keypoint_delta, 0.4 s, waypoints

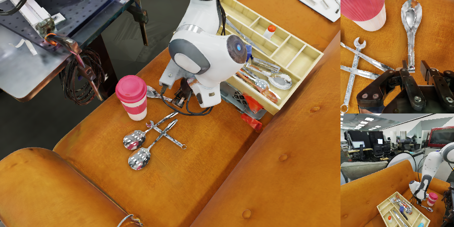R 16 683 412, -38 91 17, 40 0 92, 30. Camera 730, -1 89 46, 100 1 0

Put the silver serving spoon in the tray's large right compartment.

R494513503499500500499501500
